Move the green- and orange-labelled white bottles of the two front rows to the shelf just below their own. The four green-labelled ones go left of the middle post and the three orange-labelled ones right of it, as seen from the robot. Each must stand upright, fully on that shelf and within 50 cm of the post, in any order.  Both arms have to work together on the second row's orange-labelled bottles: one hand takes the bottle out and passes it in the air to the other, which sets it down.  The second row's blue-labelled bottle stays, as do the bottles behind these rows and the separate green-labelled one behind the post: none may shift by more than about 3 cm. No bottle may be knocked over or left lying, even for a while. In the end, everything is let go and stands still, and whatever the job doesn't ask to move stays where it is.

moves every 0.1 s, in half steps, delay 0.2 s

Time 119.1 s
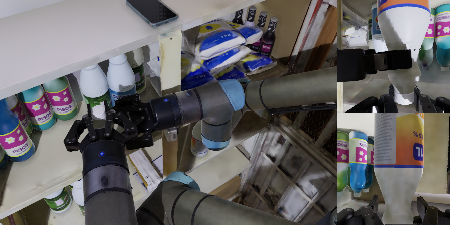C548 R459626353404507472528500404065 L460612357475505597403500475030

L502506500
L500506500
L500506500
L498506500
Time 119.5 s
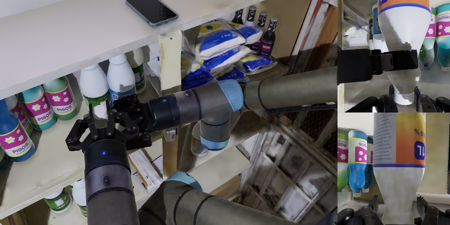C548 R458626353404507472528500404065 L461612357475505597403500475030

L500506500
hold
hold
hold
hold
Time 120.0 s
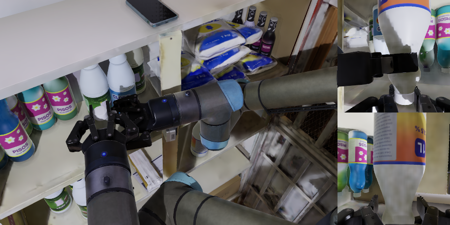C548 R458626353404507472528500404065 L461613357475506597403500475030

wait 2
R500500500500498500460
R500500500500498500460
R500500500500500500460
R501500504500502500460
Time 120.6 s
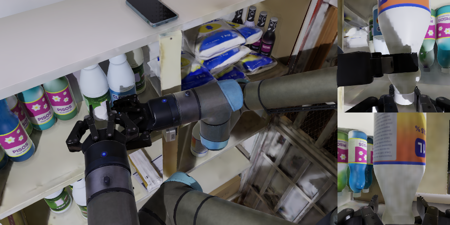C548 R458626352404507471529499404052 L461613357475506597403500475030

R500502502500500500460
R502502502500500500460
R502502500500500500460
R500500502
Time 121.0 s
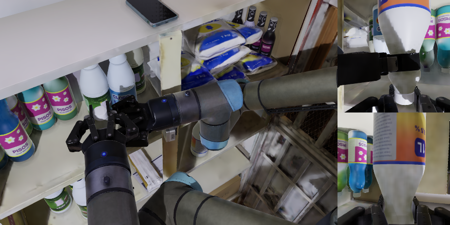C548 R458626353404507472528500404044 L461613357475506597403500475030

hold
hold
hold
L498498500500500500535
L498498500500500500535
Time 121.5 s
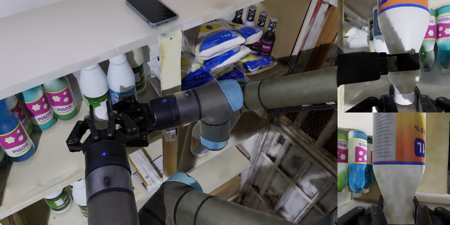C548 R458627353404507472528500404043 L461613358475506597403500475030

L498498500500500500535
L500502502500500500525
R508506503 L500502502500500500512
R515516506
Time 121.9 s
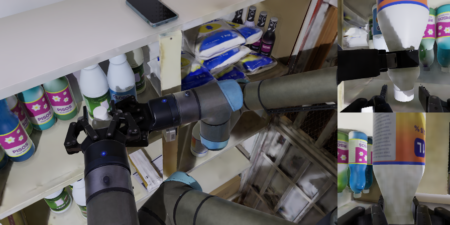C548 R458627353404508472528499404043 L461612357475505597403500475065

R519524509 L500504500
R519524509
R520524511
R522526511500502500490
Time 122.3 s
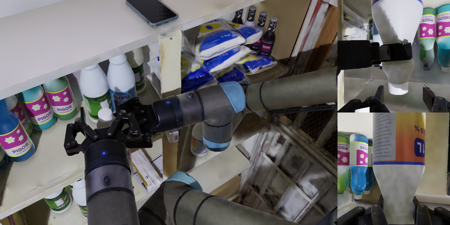C548 R461630354404507472528499404043 L461612358475505597403500475065

R520526511
R519524509
R518522512500504500490
R519522509500508500490
